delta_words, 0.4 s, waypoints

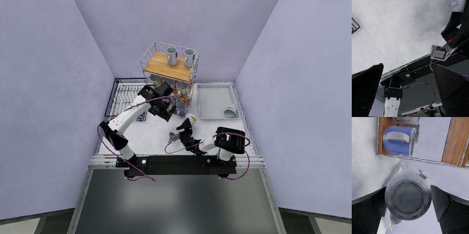R 71 833 425, -24 18 95, -11 -98 15, 79. L -94 698 404, 15 96 24, 86 -1 -50, 91. Camera 956, -1 87 50, 100 1 0

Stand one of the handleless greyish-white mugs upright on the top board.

R left 59 up 27 near 19 tipaway 6 tipright 1 close 41 L open 1
